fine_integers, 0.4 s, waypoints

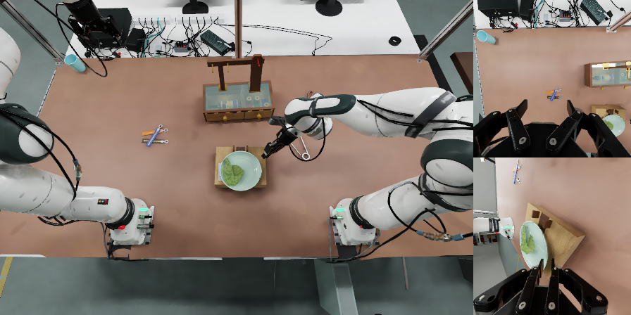R 254 -118 124, -35 57 -74, 37 -64 -67, 22. L 567 495 471, 6 2 -100, -2 -100 -2, 88. Camera -110 8 1027, 37 1 -93, 0 -100 -1
25397,-11848,12439,-23419,-6375,2673,2208,56669,49462,47089,-31243,243,-923,8840

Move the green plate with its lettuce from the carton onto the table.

25421,-10662,12139,-23209,-6367,2555,2235,56669,49463,47091,-31242,244,-923,8840
